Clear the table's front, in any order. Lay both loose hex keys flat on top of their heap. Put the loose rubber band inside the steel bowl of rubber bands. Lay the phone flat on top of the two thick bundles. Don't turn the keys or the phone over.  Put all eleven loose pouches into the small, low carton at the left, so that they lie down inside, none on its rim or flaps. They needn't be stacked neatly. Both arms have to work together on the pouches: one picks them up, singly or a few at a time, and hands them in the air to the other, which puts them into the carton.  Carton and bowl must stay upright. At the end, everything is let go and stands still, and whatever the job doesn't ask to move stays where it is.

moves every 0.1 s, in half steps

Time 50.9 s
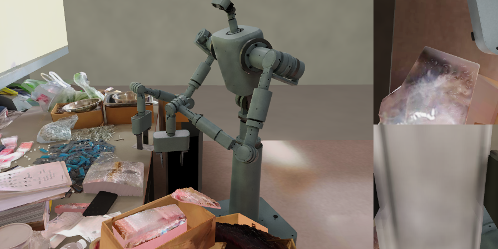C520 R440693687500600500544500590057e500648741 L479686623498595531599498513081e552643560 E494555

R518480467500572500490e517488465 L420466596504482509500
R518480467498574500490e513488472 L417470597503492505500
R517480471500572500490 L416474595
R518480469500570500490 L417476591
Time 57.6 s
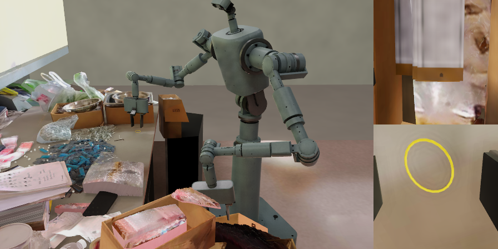C520 R419698777500600499404500527056e485639832 L530713559518596523598485484072e600626526 E494555

R501514504500444500500 L434408562
R503514505500444500500 L425416566
R503514503502454500500 L416422560500498502516
R503514503502464500500 L413424555497494503516
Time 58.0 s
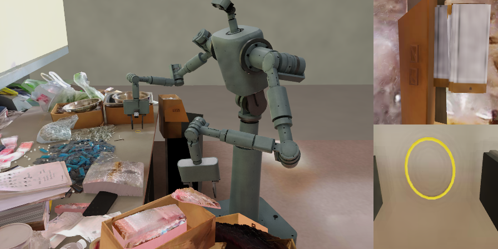C520 R420701777500600500401500489056e485637835 L515696571518596522598485486085e585628529 E494555

R501520502500480500500 L419436545493474502505
R500526502 L426448534489456502500
R500524500e509514490 L428454528487450501500
R502520500e509512490 L426456526487450503500
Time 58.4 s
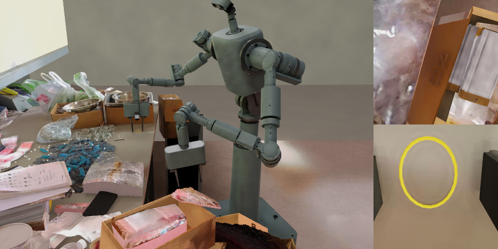C520 R420706778499600500401499483056e486638835 L500685578510598519597486519087e570631534 E494555

R502510499500502498472 L427456524487450503500
R500502500500500498472 L427458522487450501500
R500500498500500500488 L425458521487450501500
R500500500 L423456523487450501500
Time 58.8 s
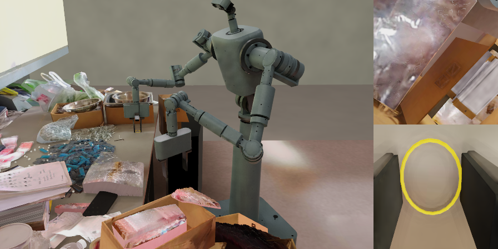C520 R420707778500600500401500484033e486638834 L485677583504599512582490556087e556632543 E494555

L423456523489450502500
L425456523487450503500
R500496500500500500506 L427456522487452501500
R500492500 L429458522489454502500
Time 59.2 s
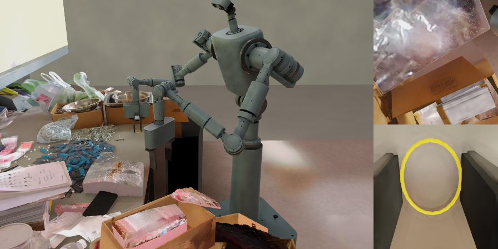C520 R420707778500600500401500484033e486638834 L472669586501600504559496580087e542630552 E494555

R500480500500500502500 L444466518491464502500
R500468500499500504500 L459476515494474501500
R498438501498500508500 L480488508496486501500
R498412500498500510500 L495496503
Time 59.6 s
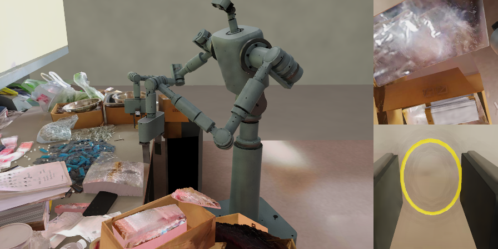C520 R420697778497600499401497484033e486636837 L463664589499600499542501591087e532628559 E494555

R498392510499500512500
R498382518499500514500
R501386537497500514500
R505394557497500514500e517466549 Le500506510
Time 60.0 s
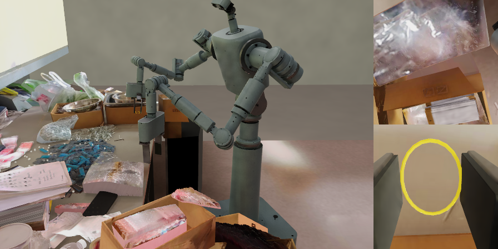C520 R420673783488599497402487484033e485629844 L463664588499600499541502591087e532628559 E494555

R508406568499500514500e528462556 Le499508512
R512416571499500512500
R511438558500502508500
R506456543501502506500
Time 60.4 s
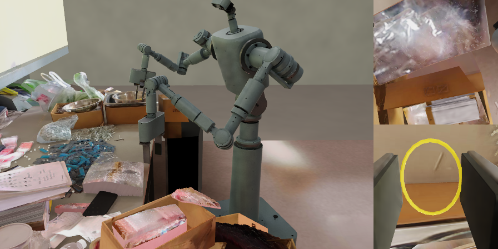C520 R422657796480598496403480484033e490622854 L463664589499600498541502591087e532628560 E494555

R504480519
R500494508
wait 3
B505501500
B511501500
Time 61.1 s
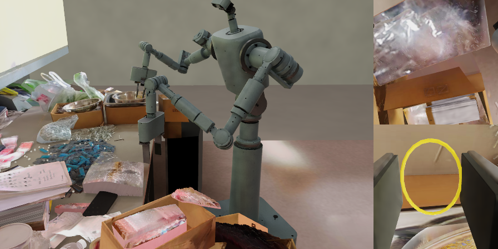C520 R423655798479598497403479485032e491620856 L463664589499600498541502591087e532628560 E494555

B515501500
B519501500
B520500500
B520500500
